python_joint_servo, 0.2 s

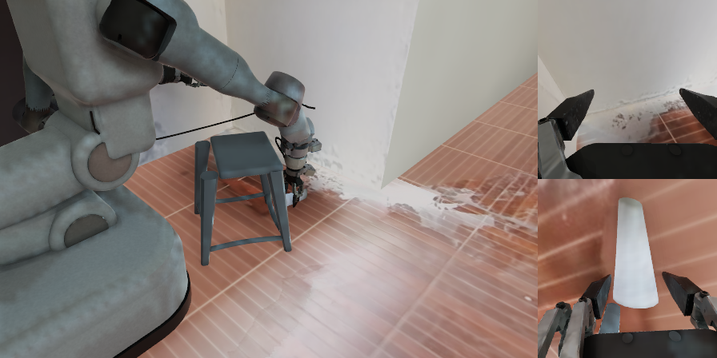R joints -9 78 -61 36 136 -37 40, 533 -108 15, 0 11 -99, -29 -95 -10, 67. L joints 74 -72 -52 -105 -11 21 33, 544 332 361, 93 -25 -27, -26 -96 -2, 101. Camera -353 -865 839, 61 59 -53, 70 -72 0
right.servo_j([-0.160, 1.364, -1.058, 0.625, 2.377, -0.638, 0.707])
right.gripper.move(0.067)
left.servo_j([1.298, -1.260, -0.900, -1.831, -0.195, 0.371, 0.572])
left.gripper.move(0.101)

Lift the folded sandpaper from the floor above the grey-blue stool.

right.servo_j([-0.158, 1.363, -1.056, 0.627, 2.375, -0.637, 0.707])
